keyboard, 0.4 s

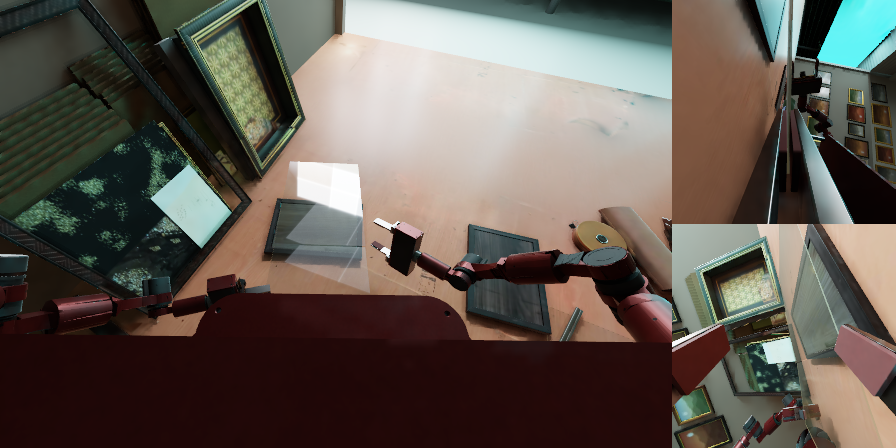R 148 773 488, -71 21 67, 0 95 -30, 92. L -200 797 300, 96 9 26, 4 -98 20, 2. Base. Camera 907, 1 83 56, 100 -1 0

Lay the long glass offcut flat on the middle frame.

L> a1 r17 w4 k1 l1 x2
